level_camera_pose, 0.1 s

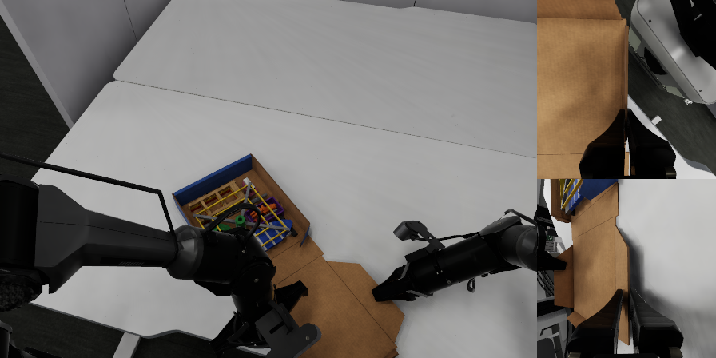R 201 666 237, -69 72 -8, 63 66 41, 10. L -2 653 156, 12 98 -17, -83 1 -56, 2. Camera 689, 0 81 59, 100 0 0
R550666309431572492563566541010 L500663289512598483417501444002

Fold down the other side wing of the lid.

R549663309431572492564565541008 L500663289512598483417501444000
